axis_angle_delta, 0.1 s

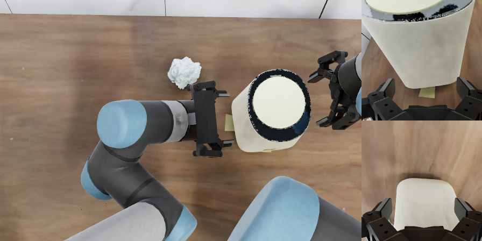R 395 -307 128, 8 39 -92, -100 0 -9, 85. L 383 -122 119, 23 -71 -67, -94 2 -34, 85. Camera -5 18 1087, 38 -5 -92, -12 -99 0

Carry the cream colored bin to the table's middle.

right position: -0.1 0.0 -0.3; rotation: 0.53 0.52 -0.66 0.5
left position: 0.0 0.0 -0.3; rotation: -0.86 -0.19 0.47 0.2
